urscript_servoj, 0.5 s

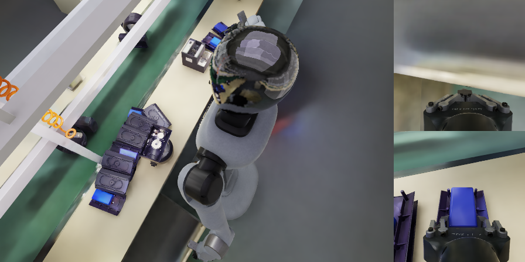R joints -68 32 52 30 28 -13 -41, 348 -884 773, 69 -25 -68, -34 -94 0, 54. L joints 99 -70 -32 -28 -12 -6 4, -126 530 365, 12 25 -96, 2 -97 -25, 0. Camera -23 288 1911, 16 -32 -93, -89 -45 0
servoj([-1.1854, 0.5618, 0.8994, 0.5249, 0.4886, -0.2340, -0.7204]) # right
rq_move(119) # right
servoj([1.7199, -1.2174, -0.5671, -0.4892, -0.2040, -0.1036, 0.0762]) # left
rq_move(255) # left

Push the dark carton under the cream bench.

servoj([-1.1743, 0.5615, 0.8892, 0.5236, 0.4818, -0.2418, -0.7155]) # right
rq_move(76) # right
servoj([1.6789, -1.2133, -0.5628, -0.4286, -0.1986, -0.1667, 0.0940]) # left
